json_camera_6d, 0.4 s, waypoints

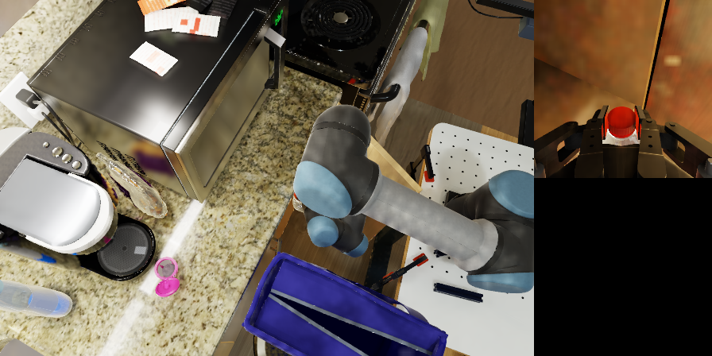R 129 -13 1204, -7 -56 83, 100 -8 3, 29. Camera 1310, 0 -40 -91
{"arm": {"position": [0.129, -0.013, 1.204], "rotation": [-0.048, -0.827, -0.561, 0.996, -0.078, 0.030], "gripper": 0.029}}

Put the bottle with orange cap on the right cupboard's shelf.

{"arm": {"position": [0.095, -0.037, 1.196], "rotation": [-0.101, -0.767, -0.634, 0.974, -0.206, 0.093], "gripper": 0.000}}
